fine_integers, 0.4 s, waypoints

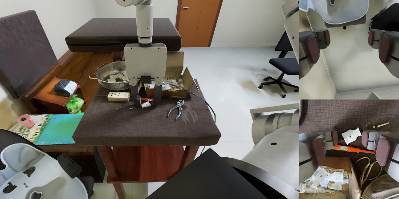R 482 -318 12, 0 0 -100, 59 81 0, 69. L 443 441 -26, -6 -1 -100, -65 -76 5, 102. Base. Head -35 40. Camera 48 -35 475, 63 -43 -65, -57 -82 0
48235,-31759,1237,-9764,-29838,44,6905,44319,44077,-2649,29168,-10784,-786,10200,0,0,0,-6101,6963

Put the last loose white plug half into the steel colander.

48234,-31787,1204,-9667,-30006,-38,7120,44264,44024,-2742,29158,-10884,-826,10200,0,0,0,-6072,6960
